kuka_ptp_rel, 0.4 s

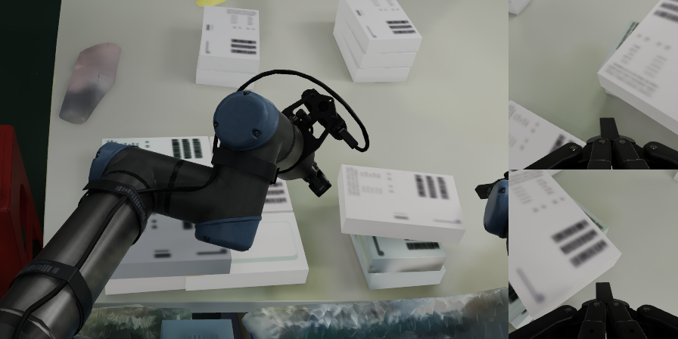R joints -112 -125 -74 -42 124 -61, 753 -551 148, 58 37 -73, 68 -72 17, 0. L joints -111 -137 -55 -38 73 34, 795 -269 150, 46 -50 -74, -84 -52 -17, 1. Camera 6 0 924, 71 -15 -69, -11 -99 11

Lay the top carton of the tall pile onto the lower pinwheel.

L: PTP_REL {A1 -0.47, A2 -0.69, A3 1.20, A4 -0.42, A5 -0.23, A6 -0.16}
L: GRIP(0.2)
